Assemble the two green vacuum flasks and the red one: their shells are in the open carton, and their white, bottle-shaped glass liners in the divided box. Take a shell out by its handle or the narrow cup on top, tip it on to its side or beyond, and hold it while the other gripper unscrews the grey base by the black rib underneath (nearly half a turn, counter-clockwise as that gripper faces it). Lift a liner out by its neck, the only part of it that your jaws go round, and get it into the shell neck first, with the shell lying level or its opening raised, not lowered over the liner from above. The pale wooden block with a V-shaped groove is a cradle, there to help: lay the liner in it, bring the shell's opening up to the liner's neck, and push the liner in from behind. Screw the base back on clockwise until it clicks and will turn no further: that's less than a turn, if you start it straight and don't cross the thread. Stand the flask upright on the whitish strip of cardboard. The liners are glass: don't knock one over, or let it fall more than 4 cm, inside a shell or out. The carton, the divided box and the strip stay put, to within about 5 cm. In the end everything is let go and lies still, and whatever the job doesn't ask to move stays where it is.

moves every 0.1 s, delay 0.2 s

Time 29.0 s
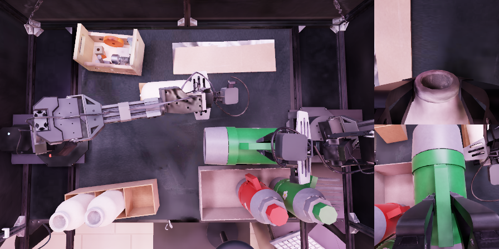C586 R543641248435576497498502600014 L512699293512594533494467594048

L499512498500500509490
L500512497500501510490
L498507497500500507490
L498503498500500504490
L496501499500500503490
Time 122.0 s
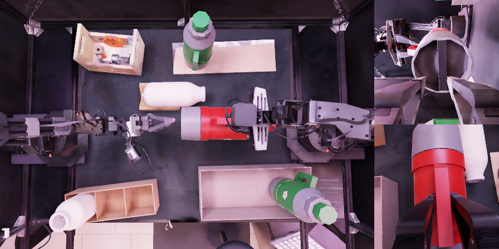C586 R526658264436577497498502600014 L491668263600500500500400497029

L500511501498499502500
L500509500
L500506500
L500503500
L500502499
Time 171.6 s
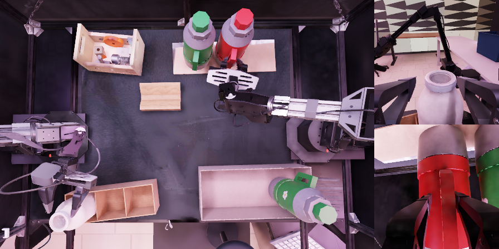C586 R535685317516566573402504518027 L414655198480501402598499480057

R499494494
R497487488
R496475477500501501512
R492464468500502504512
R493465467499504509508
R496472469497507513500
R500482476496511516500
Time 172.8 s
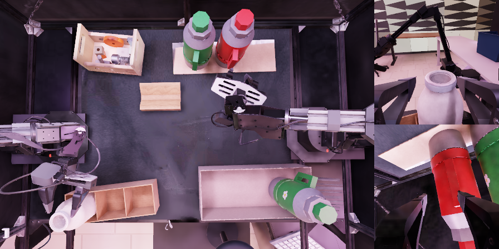C586 R537673302516574565408487538040 L414655198480501402598499480057

R504497486496509512500
R505496484496511513500
R503496485496510511500
R503496485496510511500
R504497483496511512500
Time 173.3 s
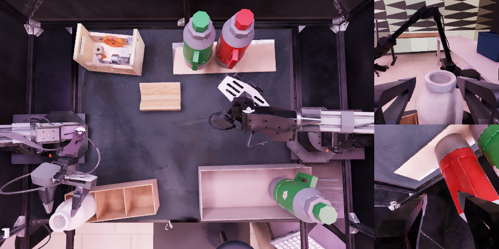C586 R541671297514581557421474555040 L414655198480501402598499480057

R503497485496510511500
R503497485496510511500
R504497484495512512500
R503497484495510511500
R503497484495510510500
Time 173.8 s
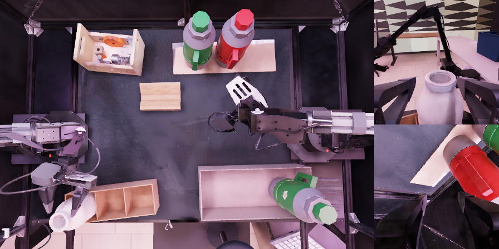C586 R544671292511585551435467569040 L414655198480501402598499480057

R504497483495512511500
R503497484495511510500
R503497484495511510500
R503497483494512510505
R503497483495511509505
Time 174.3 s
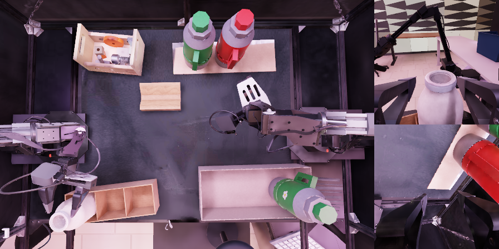C586 R547670287507590543453465581040 L414655198480501402598499480057

R503497483495512509500
R503497482494512509500
R503498483494511508500
R503497482494512508500
R503497481493513509500
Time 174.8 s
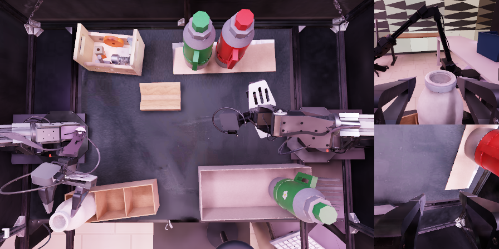C586 R550669281504594534474468591045 L414655198480501402598499480057

R502497483494511508500
R503497483494511508500
R503497482493512508500
R503496482493512508500
R503497482493512507500
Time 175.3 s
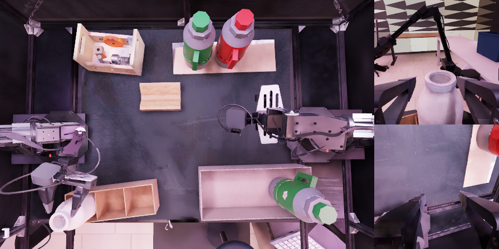C586 R554668275499597525496475597045 L414655198480501402598499480057

R503497481492513506500
R503497482493512506500
R503496482493512506500
R503496481492512506500
R503497482492512505500
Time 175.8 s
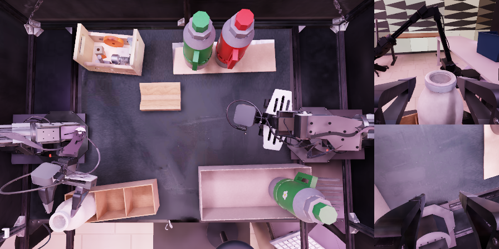C586 R557667268495599516518485597045 L414655198480501402598499480057

R503496482492512505500
R504496482492512504500
R503496481492512504500
R504496481491512504505
R504496481491512504505
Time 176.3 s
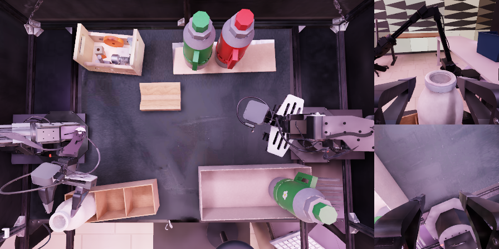C586 R560665261490599505540500592046 L414655198480501402598499480057

R504496482491512504500
R503495481491512503500
R504495481491512503500
R504496481491511502500
R502497487494507502500
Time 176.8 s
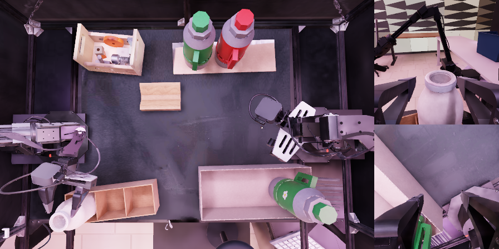C586 R564664254485599495556512582049 L414655198480501402598499480057

R502497487494507501500
R503496485492509501500
R504495483491511501500
R502497487493507500500
R502497486493507500500
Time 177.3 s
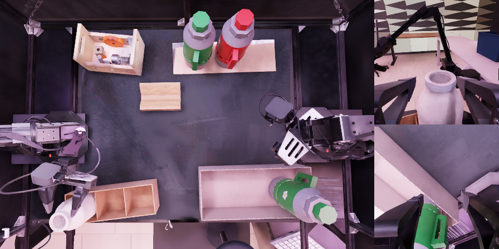C586 R567662248482597486568523570049 L414655198480501402598499480057

R503496485492509500500
R505495483491511500500
R503497487493507500500
R503496487493506500500
R504496485492508499500
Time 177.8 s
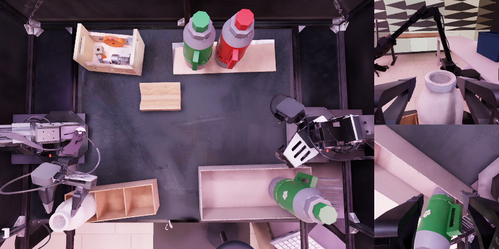C586 R569660243479595479576530557049 L414655198480501402598499480057

R505495483490510499500
R503497486493507499500
R504496487493507498500
R504495485491508498500
R505494484490509498500
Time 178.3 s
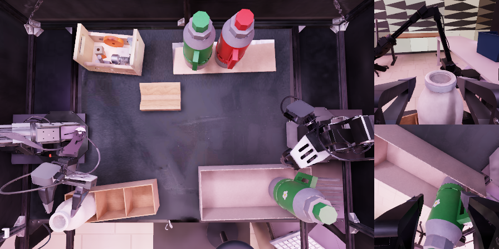C586 R572658238477593472583534544049 L414655198480501402598499480057

R504496487492506498500
R504495487492506498500
R505495485491508498500
R507495484490509497500
R504495487492506498500
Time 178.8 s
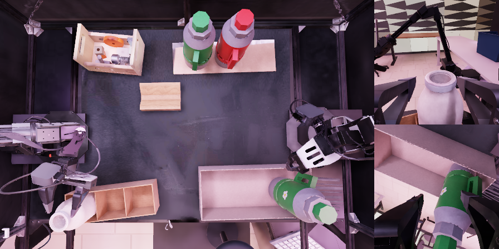C586 R575656233475590464589536528049 L414655198480501402598499480057

R504494487492506497505
R505494486491507496505
R507494484490508496500
R505495487492506497500
R505494487491505497500
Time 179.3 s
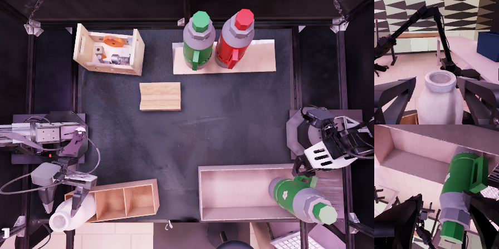C586 R579653227473586456593535511054 L414655198480501402598499480057

R506493486490506496500
R507493485489508495500
R505495488491506495500
R505495488492505495500
R507493487491506495500
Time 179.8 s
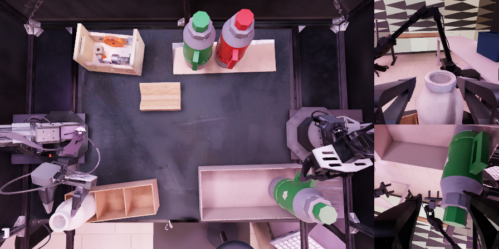C586 R583650222472581448595531497054 L414655198480501402598499480057

R508492486490506494500
R506494488491505495500
R505494489492505495500
R506494489492504494500
R506494489492503495500
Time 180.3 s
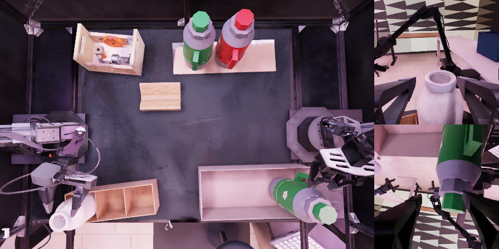C586 R586647218472576441596523484054 L414655198480501402598499480057

R505495490492503495500
R504495491493503495500
R502496493494503496500
R502497493495503496500
R502497493495503495500
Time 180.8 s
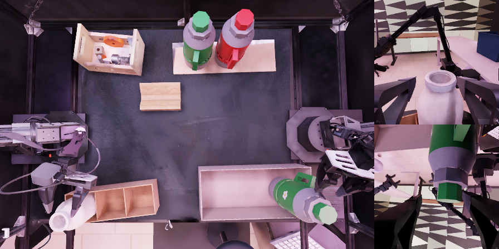C586 R590645215472571435596516476054 L414655198480501402598499480057

R502497493495502496500
R502496493495501496500
R501496494496501496500
R501497495496501496500
R501497494496501497500
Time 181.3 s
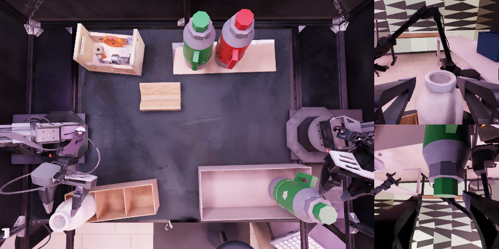C586 R591643213473569433596511473054 L414655198480501402598499480057

R501497495496502497500
R500497495496502497500
R501498494496501496500
R500498495497500497500
R500498495497500497500
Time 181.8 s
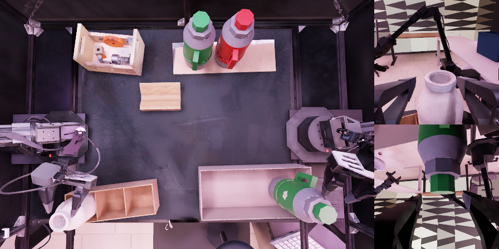C586 R593642212473567431595508470054 L414655198480501402598499480057

R500498495497501497500
R501498495497501496500
R501497494496501496500
R500497494496501496500
R499498495497501497500
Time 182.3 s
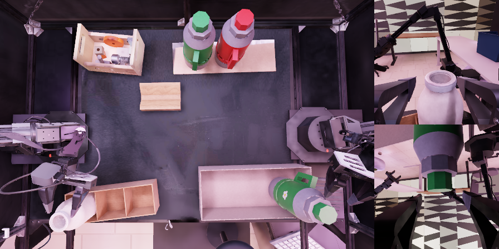C586 R594641212473566430595505468054 L414655198480501402598499480057

R499499496
R498500497
R497499497
R497500497
R498500498
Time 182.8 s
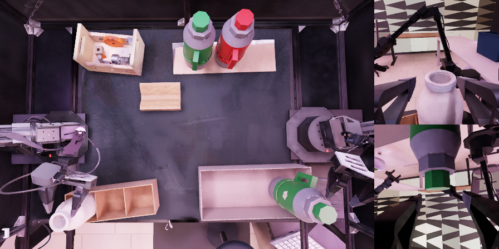C586 R594641211473565428594503467054 L414655198480501402598499480057

R499500498
hold
hold
hold
hold
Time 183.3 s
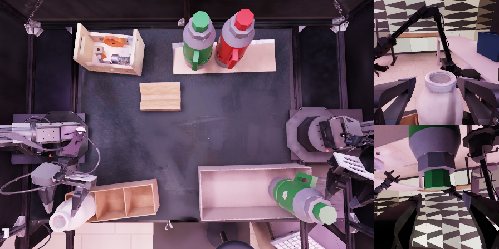C586 R594641210474564428594501467054 L414655198480501402598499480057

hold
R497502496
R496504492
R496506490
R496507490
R495508491
R496507492
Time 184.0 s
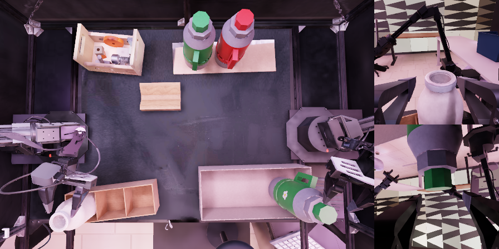C586 R592642207474564428594501467054 L414655198480501402598499480057

R496508493
R497505496
R498506497
R498506497
R498506496
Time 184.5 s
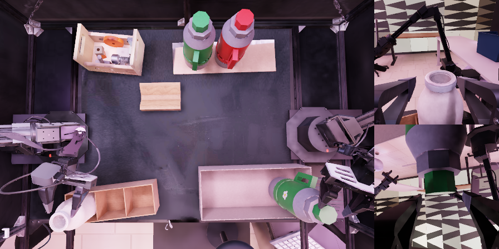C586 R591644204474564428594501467054 L414655198480501402598499480057

R498506496
R498505496
R499505497
R499505497
R499505498
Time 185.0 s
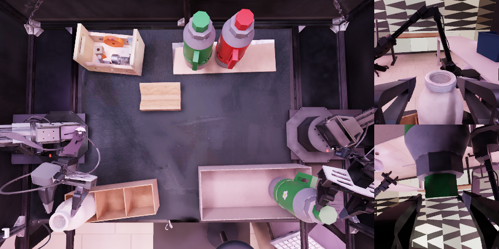C586 R590646202475564428594501467054 L414655198480501402598499480057

R499505498
R499505498
R500504498
R499503498
R499503499
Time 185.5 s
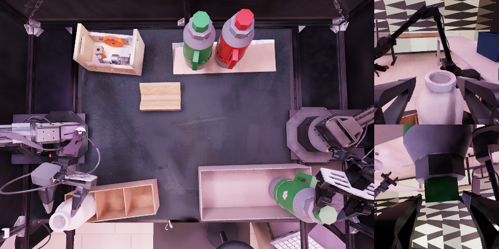C586 R590647201475564428594501467054 L414655198480501402598499480057

R499505498
R499504498
R499504498
R499504498
R499504499
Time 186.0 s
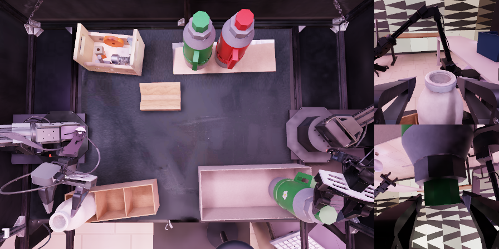C586 R589648199475564428594501467054 L414655198480501402598499480057

R500502500
hold
hold
R500502501
R500502501
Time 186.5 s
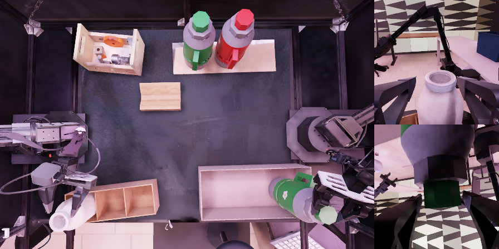C586 R589649199475565428594500467054 L414655198480501402598499480057

hold
hold
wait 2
R500499501500500501460
R500499501500500501460
R500500500501500500460
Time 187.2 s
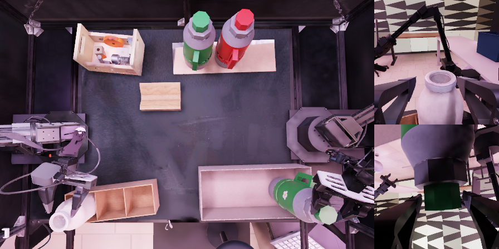C586 R589649199475565428594501467043 L414655198480501402598499480057

R500499500500500500460
R500499500500499501460
R500495500
R500492500
R499490500500494500490
